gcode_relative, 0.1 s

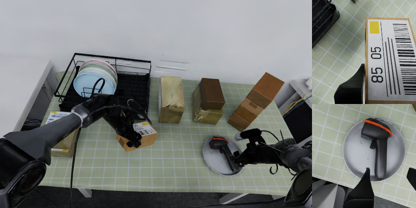R 232 -427 107, 33 7 -94, 19 -98 0, 70. L 327 -10 134, -2 -34 -94, -85 -50 19, 78. Camera 0 4 765, 60 -16 -79, -12 -99 11

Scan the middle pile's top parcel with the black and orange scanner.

T1 G91 G1 X0.0 Y0.0 Z0.0 A0.0 B0.0 C0.0 S70.0
T2 G91 G1 X-0.6 Y1.5 Z-1.6 A0.7 B-0.5 C-1.5 S37.4
